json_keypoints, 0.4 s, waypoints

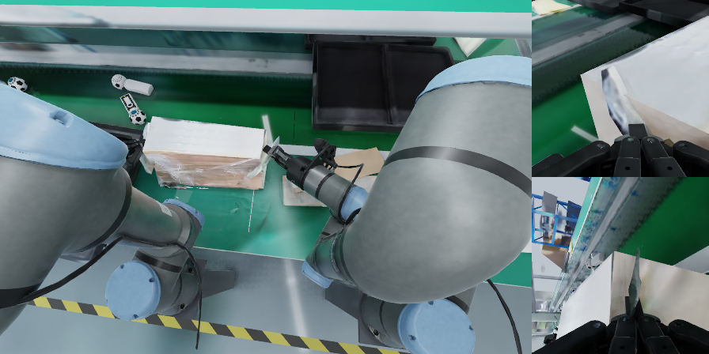R 394 61 152, 59 73 -34, -3 -40 -91, 0. L 391 430 154, 67 -58 -47, -67 -74 -6, 0. Camera 73 -6 758, 36 10 -93, 11 -99 -6
{"right": {"points": [323.2, -26.4, 192.6, 394.4, 65.3, 160.8, 393.9, 57.3, 142.5]}, "left": {"points": [311.0, 498.9, 210.8, 384.4, 422.3, 153.9, 397.9, 437.0, 155.0]}}

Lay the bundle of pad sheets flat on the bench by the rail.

{"right": {"points": [309.2, -28.9, 195.2, 379.5, 64.4, 165.9, 379.0, 56.9, 147.4]}, "left": {"points": [297.1, 491.4, 210.9, 370.6, 414.9, 154.0, 384.1, 429.6, 155.1]}}
